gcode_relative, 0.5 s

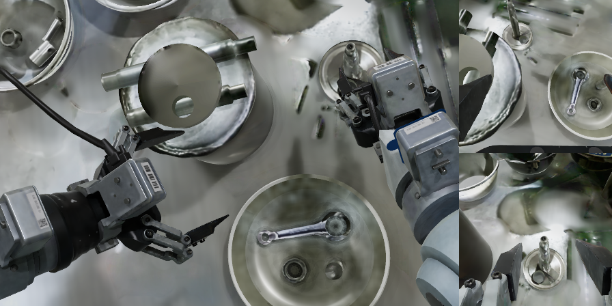R 465 -208 207, 71 29 -65, 38 -93 0, 54. L 334 -40 275, 33 -58 -74, -87 -49 0, 101. Camera 300 -194 880, 9 21 -97, 2 -98 -21

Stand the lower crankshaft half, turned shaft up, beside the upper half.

T1 G91 G1 X0.0 Y0.0 Z0.0 A0.0 B0.0 C0.0 S55.4
T2 G91 G1 X42.5 Y32.3 Z-6.8 A-1.4 B-0.4 C3.3 S101.4
